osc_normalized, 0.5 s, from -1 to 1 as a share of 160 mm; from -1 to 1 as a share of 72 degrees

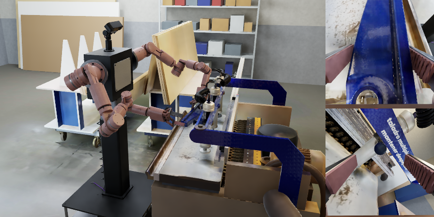R 518 -278 185, 99 -7 -8, 2 -60 80, 80. L 458 284 18, -5 -63 -77, -100 7 1, 78. Camera 933 -1742 806, -32 88 -34, 94 34 0

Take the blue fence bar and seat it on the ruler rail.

[-0.147, 0.088, -0.030, 0.266, 0.163, -0.270, -0.99, -0.055, 0.002, 0.132, -0.001, -0.001, 0.000, 0.08]
